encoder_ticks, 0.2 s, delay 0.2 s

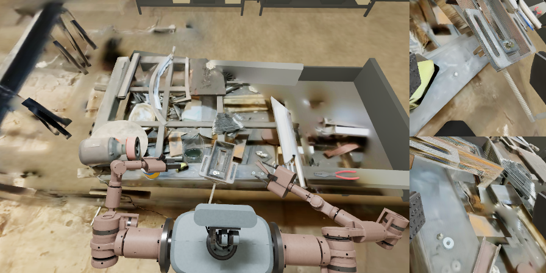R joints -75 29 35 -110 115 2 -102, 447 -252 132, 64 68 -36, 74 -41 54, 82. L joints 61 77 -85 -92 -70 85 11, 459 244 154, 29 -83 -47, -62 -54 58, 82. Camera -89 38 1318, 54 3 -84, 4 -100 -1
1193,2373,2450,799,3356,2065,885,82,2742,2919,1082,999,1255,3010,2173,82

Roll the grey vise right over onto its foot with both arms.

1277,2598,2019,767,3381,1472,480,82,2904,3064,1032,966,1292,2872,2039,82
